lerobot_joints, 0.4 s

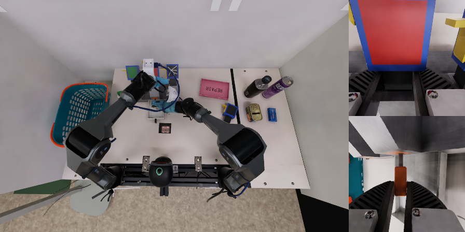R joints 33 115 -68 82 26 -30, 354 84 50, 26 71 -65, 3 -68 -73, 16. L joints -32 116 -95 23 49 -43, 479 94 102, 53 3 -85, 4 -100 -1, 36. Camera 111 -27 698, 28 1 -96, 1 -100 -1
{"right_j1.pos": 33.3, "right_j2.pos": 114.9, "right_j3.pos": -67.8, "right_j4.pos": 82.5, "right_j5.pos": 26.5, "right_j6.pos": -30.3, "right_grip.pos": 16, "left_j1.pos": -31.9, "left_j2.pos": 115.6, "left_j3.pos": -95.1, "left_j4.pos": 23.0, "left_j5.pos": 49.1, "left_j6.pos": -43.4, "left_grip.pos": 37}

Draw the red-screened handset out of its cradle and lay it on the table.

{"right_j1.pos": 33.8, "right_j2.pos": 114.7, "right_j3.pos": -67.3, "right_j4.pos": 82.2, "right_j5.pos": 27.1, "right_j6.pos": -30.2, "right_grip.pos": 0, "left_j1.pos": -31.2, "left_j2.pos": 115.7, "left_j3.pos": -97.0, "left_j4.pos": 23.8, "left_j5.pos": 48.6, "left_j6.pos": -43.0, "left_grip.pos": 0}
